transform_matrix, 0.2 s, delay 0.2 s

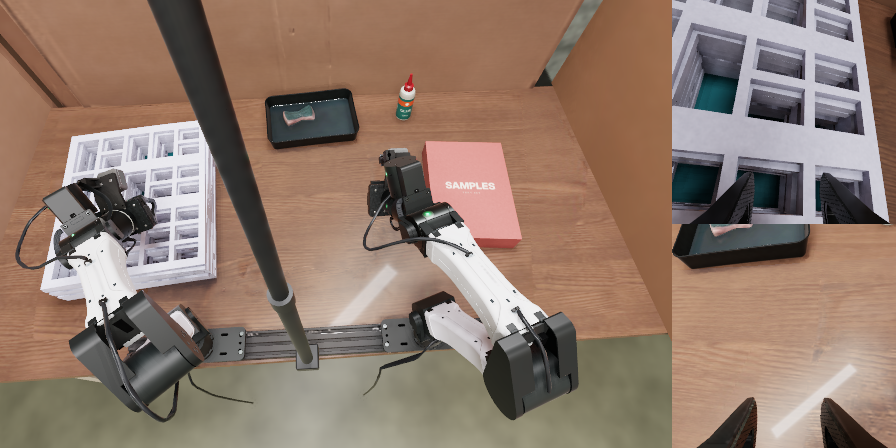R 289 -161 178, 74 17 -65, 10 -98 -14, 35. L 276 355 170, 77 -5 -64, 15 -95 26, 35. Camera -162 -45 873, 47 -2 -88, -5 -100 -1
right matrix: 0.662 0.105 0.742 0.289 -0.038 -0.984 0.173 -0.161 0.748 -0.142 -0.648 0.178; gripper: 0.035
left matrix: 0.623 0.149 0.768 0.276 0.293 -0.955 -0.052 0.355 0.725 0.257 -0.639 0.170; gripper: 0.035

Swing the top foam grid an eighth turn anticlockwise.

right matrix: 0.837 0.050 0.545 0.328 -0.015 -0.993 0.115 -0.134 0.548 -0.104 -0.830 0.197; gripper: 0.034
left matrix: 0.822 0.130 0.554 0.305 0.177 -0.984 -0.031 0.422 0.541 0.124 -0.832 0.176; gripper: 0.034
